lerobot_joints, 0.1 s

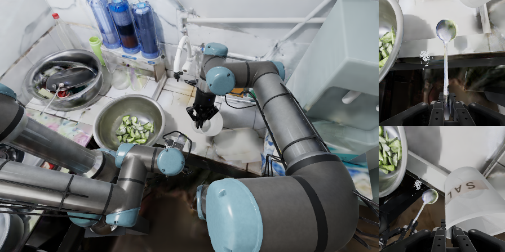R joints 90 -103 115 -83 -81 168, 294 -114 219, -33 15 -93, 15 -97 -21, 10. L joints -10 -113 141 -112 -73 -258, 165 6 108, 30 5 -95, -36 -92 -16, 12. Camera -131 -43 930, 51 -4 -86, -6 -100 1
{"right_j1.pos": 89.8, "right_j2.pos": -103.0, "right_j3.pos": 115.2, "right_j4.pos": -82.6, "right_j5.pos": -80.9, "right_j6.pos": 167.7, "right_grip.pos": 11, "left_j1.pos": -9.8, "left_j2.pos": -113.1, "left_j3.pos": 141.5, "left_j4.pos": -112.5, "left_j5.pos": -73.3, "left_j6.pos": -258.2, "left_grip.pos": 14}

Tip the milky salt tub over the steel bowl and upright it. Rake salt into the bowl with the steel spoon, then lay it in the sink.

{"right_j1.pos": 88.3, "right_j2.pos": -109.1, "right_j3.pos": 120.6, "right_j4.pos": -96.0, "right_j5.pos": -62.6, "right_j6.pos": 186.0, "right_grip.pos": 0, "left_j1.pos": -8.7, "left_j2.pos": -122.2, "left_j3.pos": 139.9, "left_j4.pos": -100.3, "left_j5.pos": -76.2, "left_j6.pos": -266.1, "left_grip.pos": 0}
